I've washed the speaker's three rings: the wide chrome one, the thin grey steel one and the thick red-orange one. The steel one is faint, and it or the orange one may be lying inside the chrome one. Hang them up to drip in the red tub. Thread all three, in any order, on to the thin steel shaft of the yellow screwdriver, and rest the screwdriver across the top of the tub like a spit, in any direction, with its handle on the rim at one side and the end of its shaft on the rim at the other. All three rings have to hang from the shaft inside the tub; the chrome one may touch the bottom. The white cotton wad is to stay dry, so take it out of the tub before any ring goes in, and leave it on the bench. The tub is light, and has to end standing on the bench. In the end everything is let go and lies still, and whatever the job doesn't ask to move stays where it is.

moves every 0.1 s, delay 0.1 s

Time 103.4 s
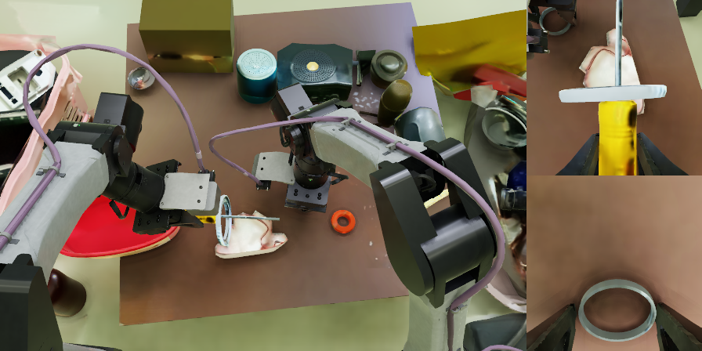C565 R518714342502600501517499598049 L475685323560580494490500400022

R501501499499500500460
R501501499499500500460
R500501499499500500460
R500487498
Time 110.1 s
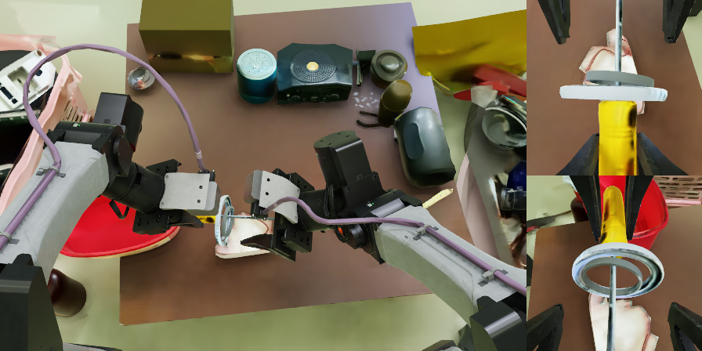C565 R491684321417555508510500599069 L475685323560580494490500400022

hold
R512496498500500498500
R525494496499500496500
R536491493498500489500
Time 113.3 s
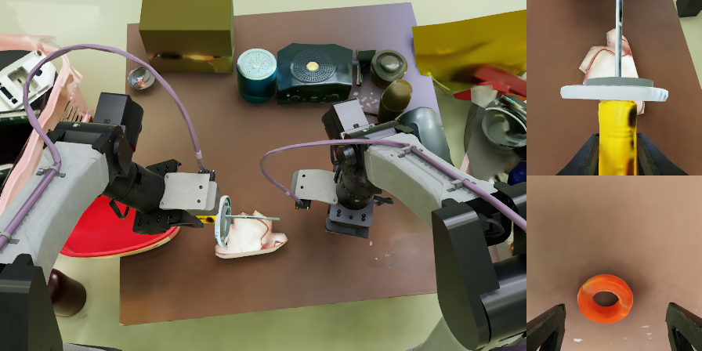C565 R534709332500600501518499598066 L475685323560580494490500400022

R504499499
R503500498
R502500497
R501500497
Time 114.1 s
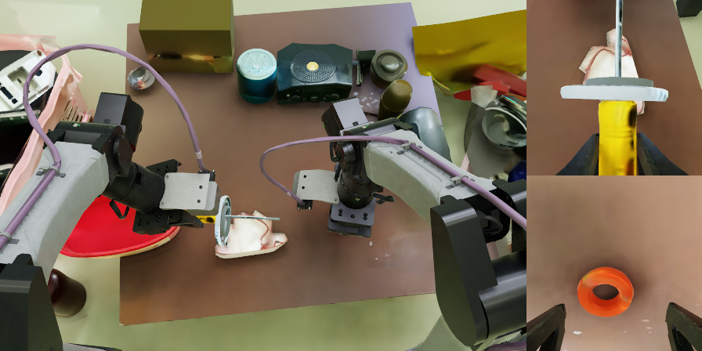C565 R535708332502600499517500599066 L475685323560580494490500400022

R498503495
R498505491
R498506490
R498508493
R497507499503501501500
R496508501503501502500
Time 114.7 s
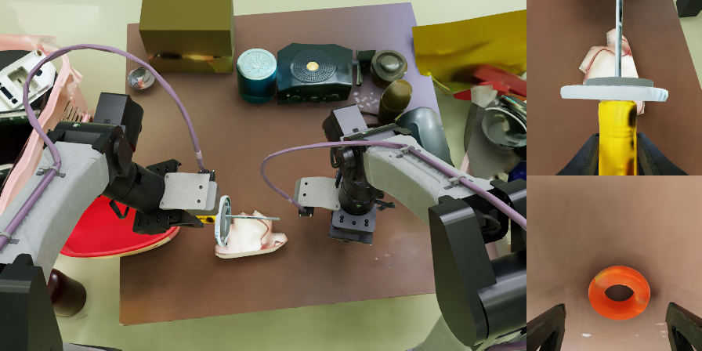C565 R536710329503600497517502599066 L475685323560580494490500400022

R497509501503501501500
R497510500
R497510500
R497509499
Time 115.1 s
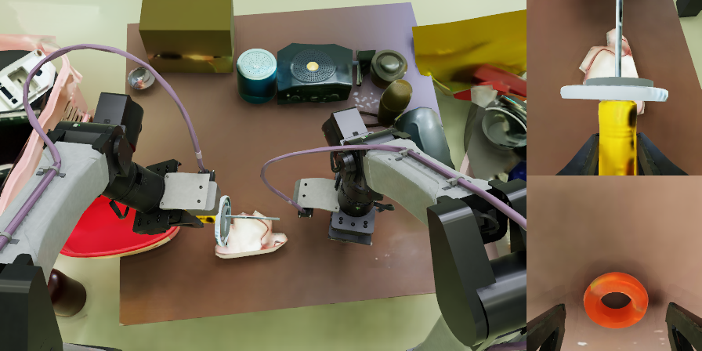C565 R535712330502600499517500599066 L475685323560580494490500400022

R497507499
R497505499
R497504498
R498504497
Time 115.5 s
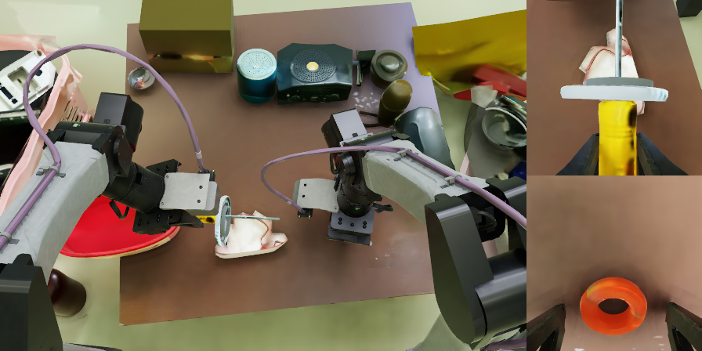C565 R535713330502600500517500599066 L475685323560580494490500400022

R498504498
R499502499
hold
hold
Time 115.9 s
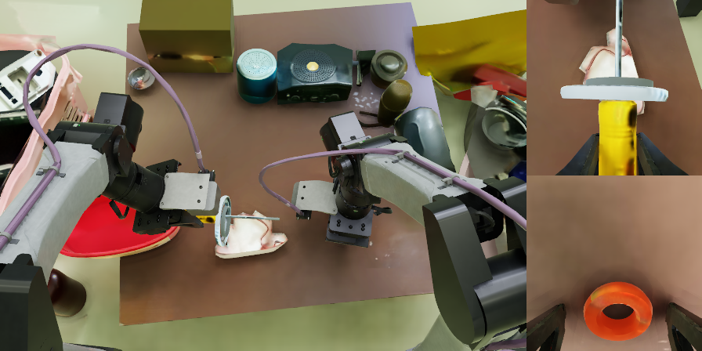C565 R535714329502600500518500598066 L475685323560580494490500400022

hold
R500501500500499501460
R500501500500499501460
R500501499499499500460
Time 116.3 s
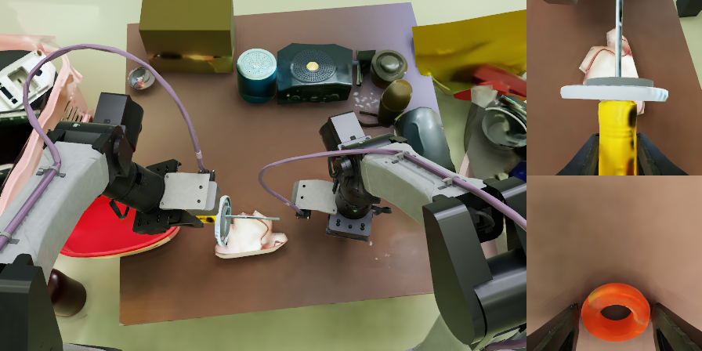C565 R535714330502600501518499598044 L475685323560580494490500400022

R500501499499500500460
R500501499499500500460
R500501499499500500460
R500487499500500501490
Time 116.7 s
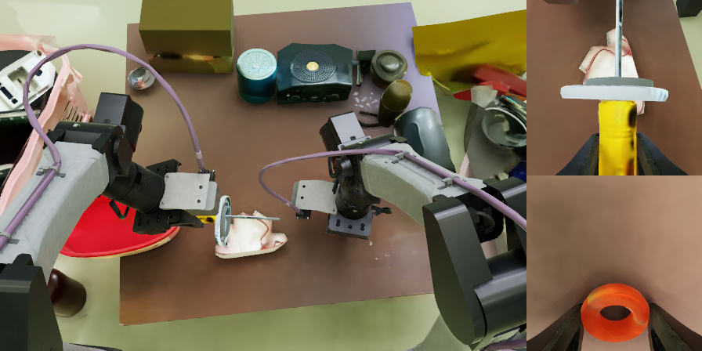C565 R535714330502600500518499598041 L475685323560580494490500400022

R499474499
R494465496501499509490
R488457495503498517490
R482456495505498524490
R481461493505498527490
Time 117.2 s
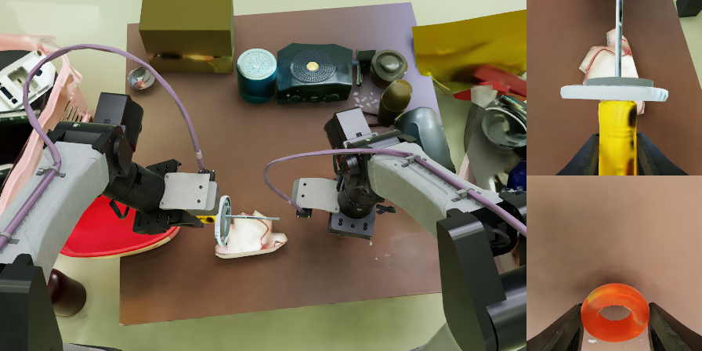C565 R533707328494600501517500599041 L475685323560580494490500400022

R479468488503497528490
R478470486503496529490
R477468489504496529490
R476466491506496530490
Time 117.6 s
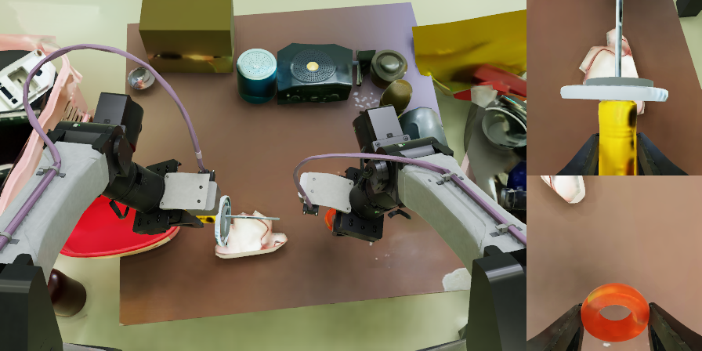C565 R528700326470595503517502599041 L475685323560580494490500400022

R475465492507496530490
R475465492507496531490
R475463494508496531490
R475462495508496532490
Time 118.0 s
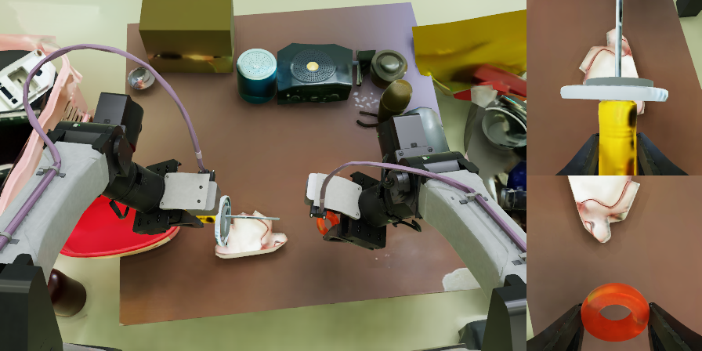C565 R523694322446584505515504599041 L475685323560580494490500400022

R475461494509496532490
R476460494509496532490
R473460494509497531490
R471459496509497530490
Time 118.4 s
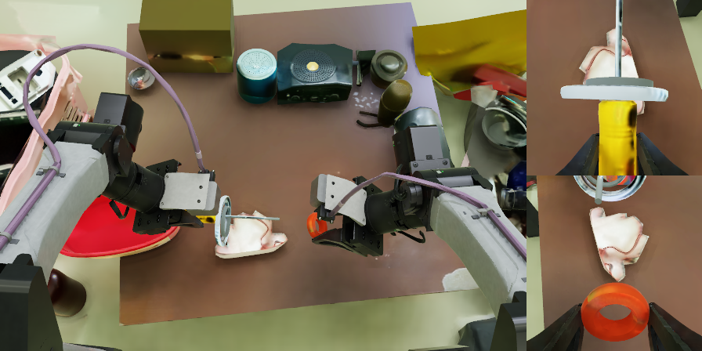C565 R517687319426567506512505599041 L475685323560580494490500400022

R473466499508498523490
R477473503506498516490
R481479505505499510490
R485482505504500507490
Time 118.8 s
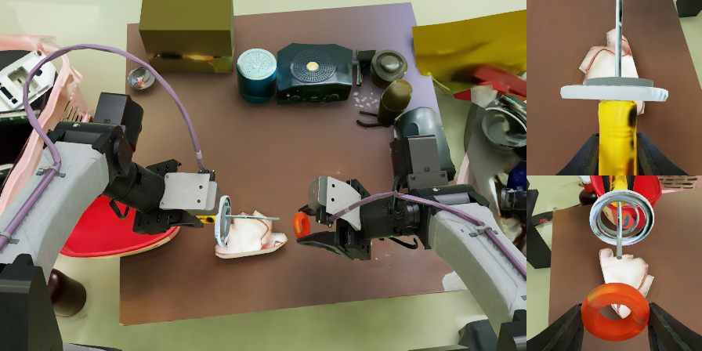C565 R511682318415552507510503599041 L475685323560580494490500400022

R487485504503500506490
R487486503503500505490
R487486503503500505490
R491487503503500504490
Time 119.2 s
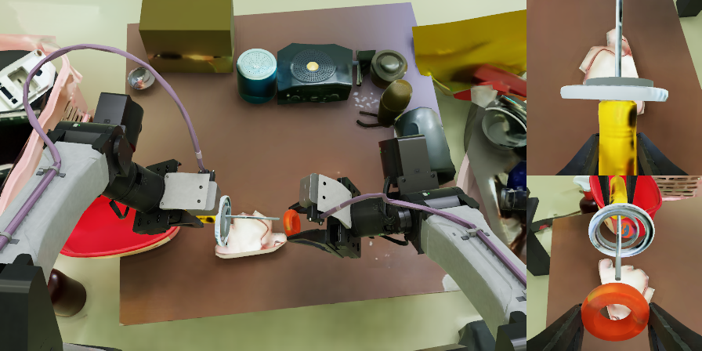C565 R506681318414550506509503600041 L475685323560580494490500400022

R495486503503501504490
R497486503503501503490
R497487502503500503490
R498487502503500503490
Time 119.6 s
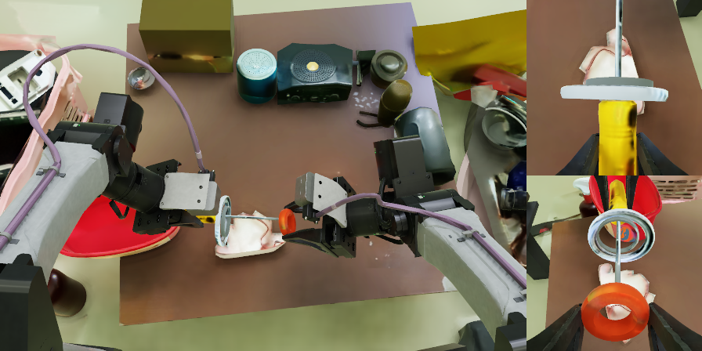C565 R506681319413549507510504599041 L475685323560580494490500400022

R498488501504500503490
R498488501503500502490
R498491501502499502490
R498496500
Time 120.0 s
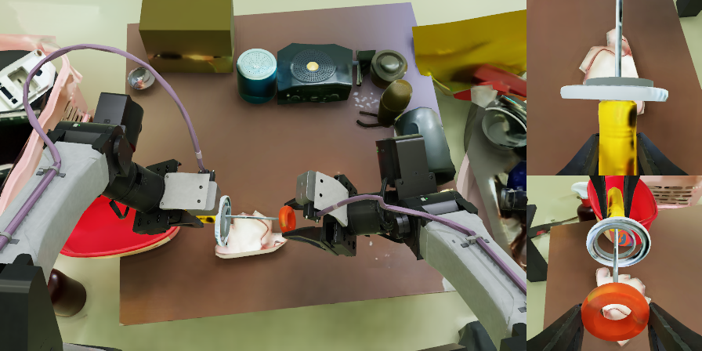C565 R506679319413548509511501599041 L475685323560580494490500400022

R499498500
R499498501
hold
hold
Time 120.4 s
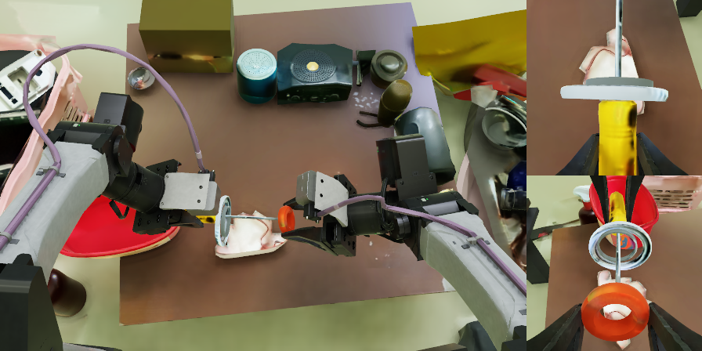C565 R505678319412547508510501600041 L475685323560580494490500400022

hold
hold
hold
hold
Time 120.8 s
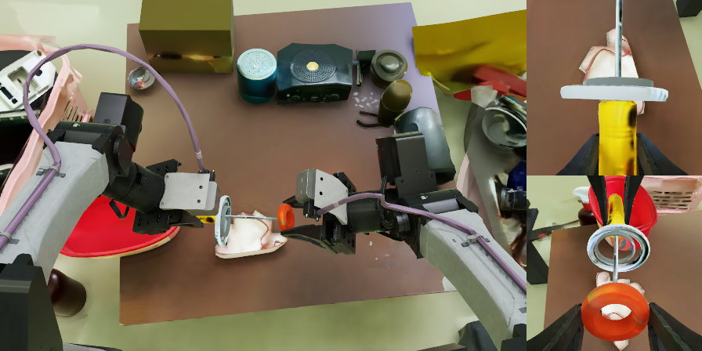C565 R505678319412547508510501600041 L475685323560580494490500400022

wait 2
R495502501
R490505503
R482507504
R480509507
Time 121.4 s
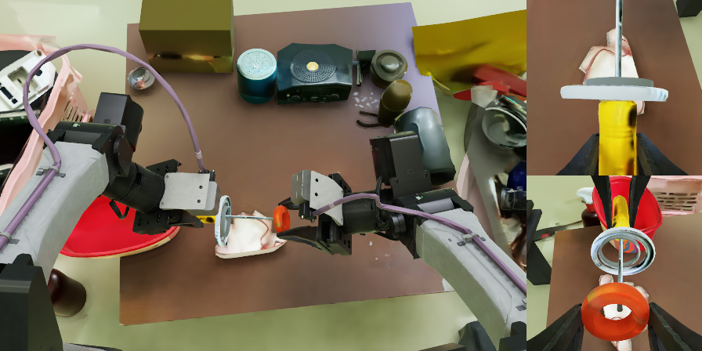C565 R503678319412546506507501600041 L475685323560580494490500400022

R486509507501504499490
R488510507500505499490
R489509508500505498490
R489510508500505498490
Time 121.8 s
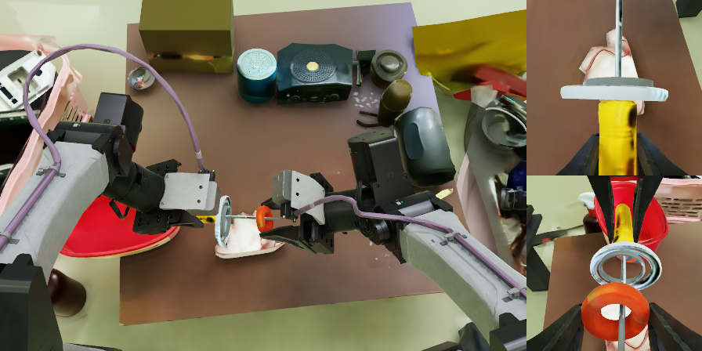C565 R496679319411545505506501600041 L475685323560580494490500400022

R491509507501505498490
R493508508501505498490
R494508507501505498490
R494509506500504498490
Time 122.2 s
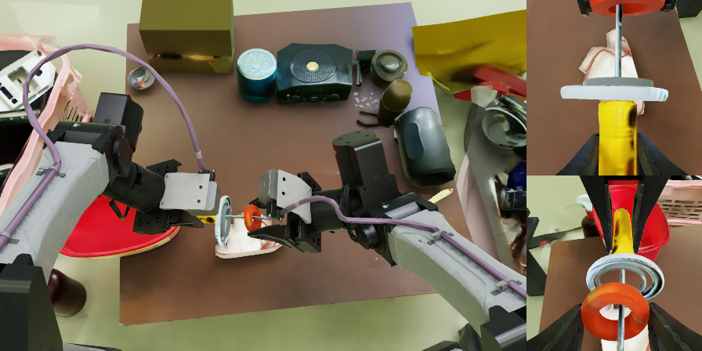C565 R492679320411545505506501600041 L475685323560580494490500400022

R495508506501504498490
R497508506501504498490
R499507506501505498490
R501506506501505498490
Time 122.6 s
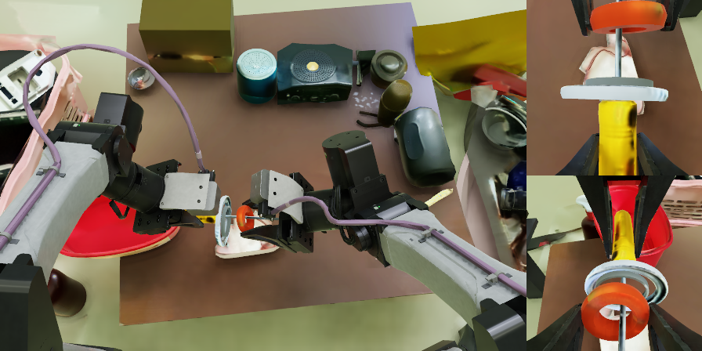C565 R490680320411546505506502600041 L475685323560580494490500400022

R502506505501504498490
R503507505501504498490
R503507504501504498490
R503507504501504498490
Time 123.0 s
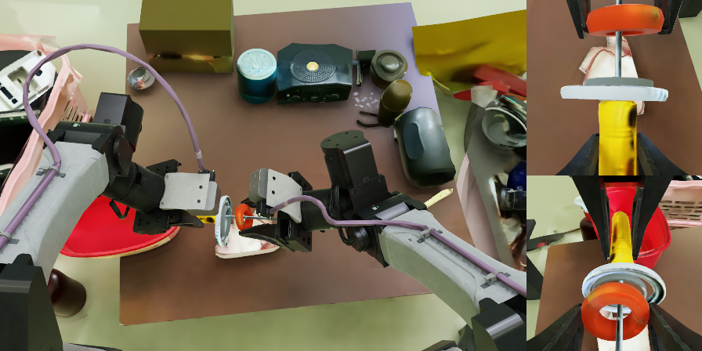C565 R489680320411546506507501600041 L475685323560580494490500400022

R503506503500503498490
R502504502
R501502502
R501501501
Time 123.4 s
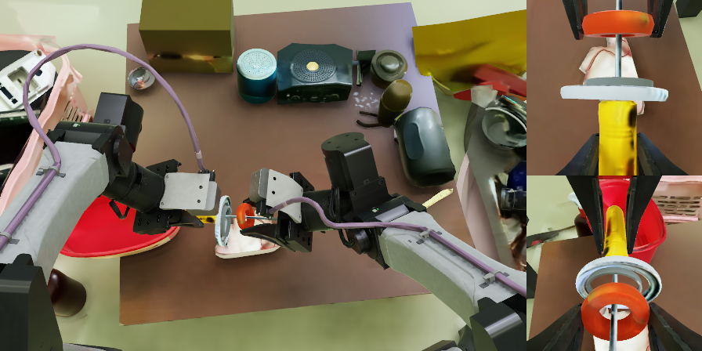C565 R490682321412547508510500600041 L475685323560580494490500400022

hold
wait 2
R501500499500500500523
R501500499500500500523
R501500499500500500521
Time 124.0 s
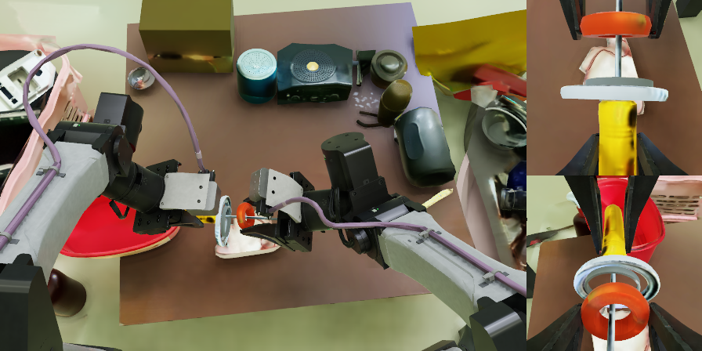C565 R490682321412547508510501600062 L475685323560580494490500400022

hold
hold
hold
R513496498
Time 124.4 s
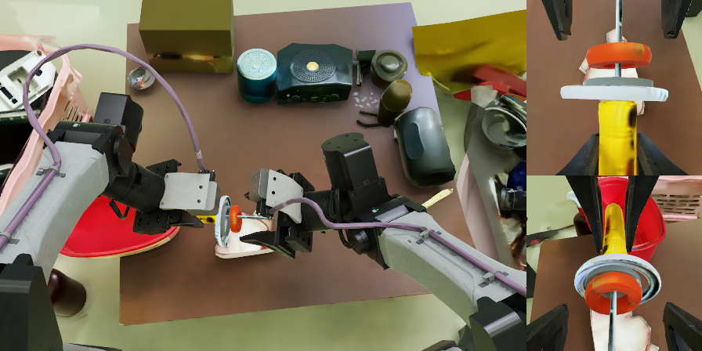C565 R490682321412547508510501600062 L475685323560580494490500400022

R526493496
R538489493
R541486488500497501500
R540486483499495502500
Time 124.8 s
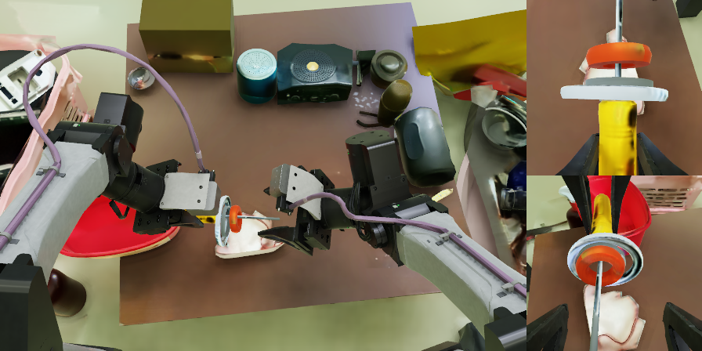C565 R499681323414549513515500599062 L475685323560580494490500400022

R525487484499493502500
R521485496499492500500 L495490500
R521484507498492497500 L490479500
R520486511498493497500 L488476500
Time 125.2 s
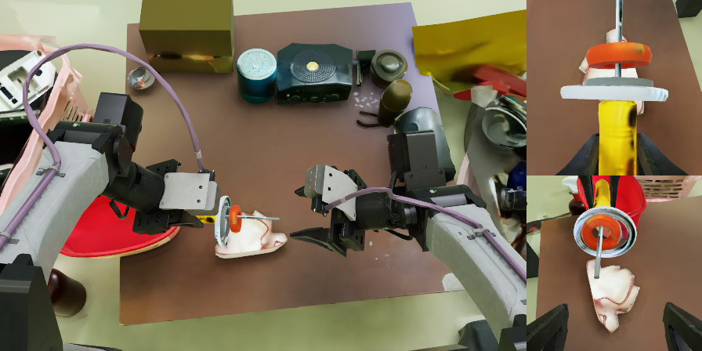C565 R511678324415551511513500599062 L474684323560580494491499400022

R511493515496494494500 L480471499500498500490
R499499515493493492500 L472471495499497500490
R494501523493494490500 L467469494499495500490
R489502526493495488500 L463475493500492500490
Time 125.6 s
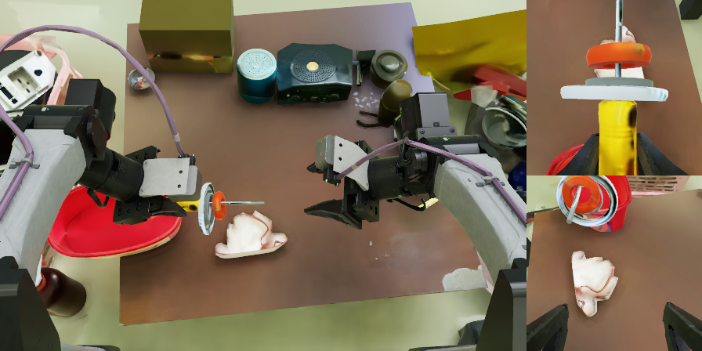C565 R514676332417556507510501600062 L467677326560580497497499400022

R484504524493497486500 L461482491500490500490
R481505522492497485500 L459489491499488500490
R475506517491499485494 L459492493499487500490
R471508512490500485494 L459493494500487500490
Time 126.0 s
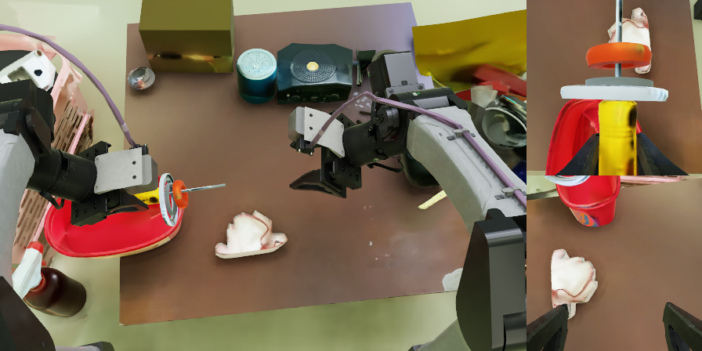C565 R508677341425566502504502600061 L453673326560580507513499401022

R469508507490501486500 L461492495501488500490
R466508504491501486495 L460492496501488500490
R466508504491502486495 L460491497501487500490
R466508503492502487500 L461493498500487499490
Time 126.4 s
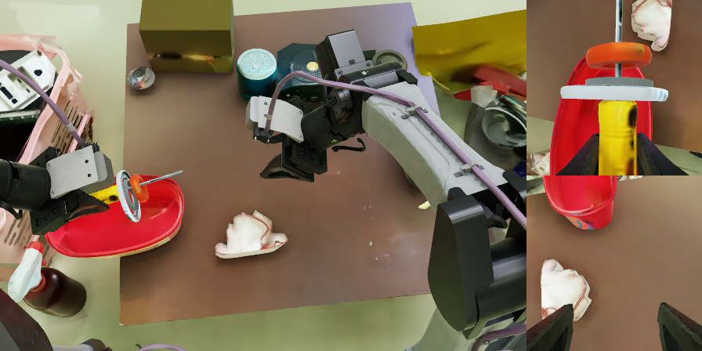C565 R496679344434575496502507600054 L438672325557580518531500405022

R465509502492502487495 L461495498499486499490
R465510502493502487495 L460497498498486498490
R469509501493502489500 L465497498499487499490
R468510500494502490500 L472497499499485499490
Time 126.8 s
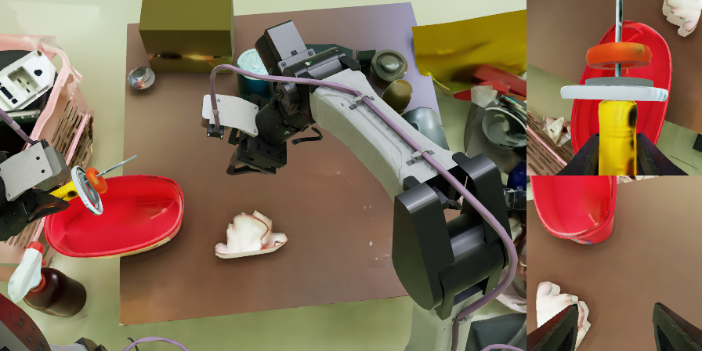C565 R483681345442581493502510599049 L424670325552580529548501412022

R466512500494502491500 L480497499499483499490
R474511500495502492500 L486497500499486499490
R472513498495502494500 L487497502500482499490
R473513497496503495500 L489497502501480499490
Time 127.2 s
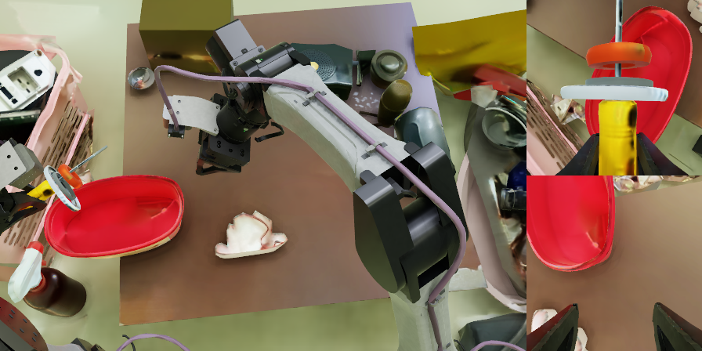C565 R472684346448585490502512599049 L416671325548580536561499421022

R478510499497502496500 L493497501501483499490
R477510499498502497500 L492496502502483500490
R478510501498502498500 L492497503502483499490
R479509502 L492498502502483499490
